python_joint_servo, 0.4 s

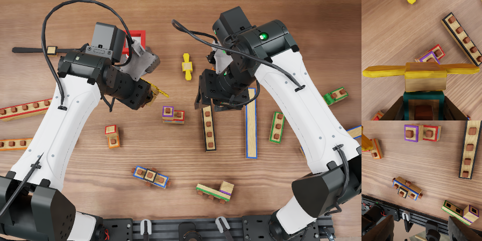R joints 25 103 105 -89 -23 25, 279 -51 232, -11 39 -91, -3 -92 -39, 48. L joints -15 94 83 -63 21 19, 329 101 186, 16 -41 -90, -61 -76 23, 31. Camera 27 25 885, 31 -2 -95, -3 -100 1
right.servo_j([0.438, 1.790, 1.840, -1.555, -0.408, 0.437])
right.gripper.move(0.048)
left.servo_j([-0.264, 1.637, 1.446, -1.092, 0.364, 0.327])
left.gripper.move(0.031)

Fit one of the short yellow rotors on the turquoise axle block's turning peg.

right.servo_j([0.437, 1.794, 1.850, -1.559, -0.415, 0.436])
right.gripper.move(0.049)
left.servo_j([-0.251, 1.718, 1.259, -0.900, 0.151, 0.498])
left.gripper.move(0.000)
